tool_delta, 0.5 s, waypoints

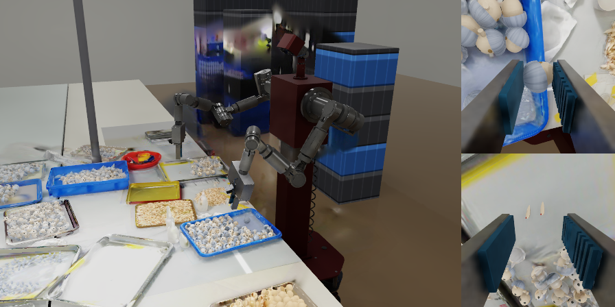R -268 748 2015, -2 99 -11, 6 11 99, 37. L 11 764 1500, -22 94 25, -33 -31 89, 23. Camera 839, 0 34 94, 100 0 0

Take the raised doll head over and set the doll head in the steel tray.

R500500500500500500499 L502674473433525568490
